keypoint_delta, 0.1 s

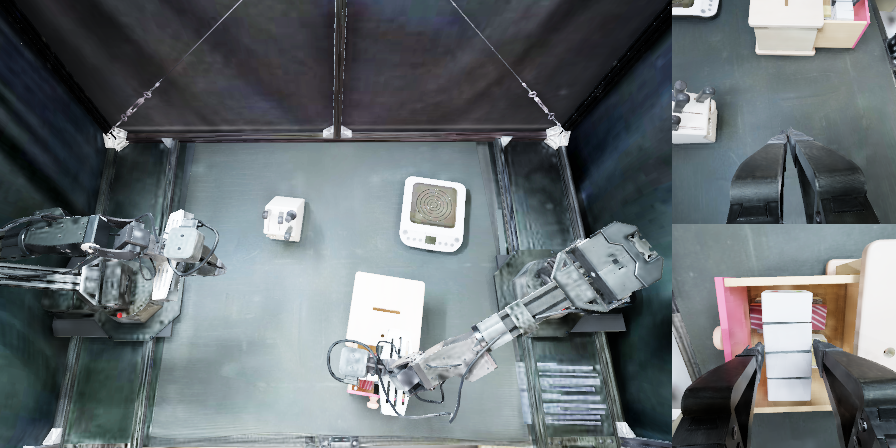R 98 957 38, -27 96 4, 15 0 99, 36. L -201 789 209, 70 71 -6, -8 0 -100, 0. Camera 1057, 1 94 35, 100 -1 0

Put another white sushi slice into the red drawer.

R498506501509502538498502466 L500500500500500500500500500
